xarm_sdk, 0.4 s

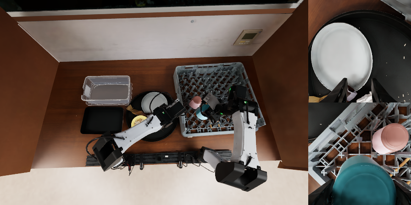R 248 -267 195, 29 30 -91, 72 -69 0, 63. L 268 -42 142, 50 -6 -87, -71 -60 -36, 27. Camera 35 25 895, 36 0 -93, -4 -100 -1
right.set_servo_cartesian([248.2, -267.5, 194.6, -179.9, -24.6, 46.3])
right.set_gripper_position(559)
left.set_servo_cartesian([268.5, -42.2, 141.8, -157.2, -20.0, -57.7])
left.set_gripper_position(242)

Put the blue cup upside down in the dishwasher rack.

right.set_servo_cartesian([244.7, -267.2, 187.6, -179.2, -24.2, 46.4])
right.set_gripper_position(202)
left.set_servo_cartesian([267.4, -39.4, 111.8, -155.5, -17.0, -58.6])
left.set_gripper_position(238)
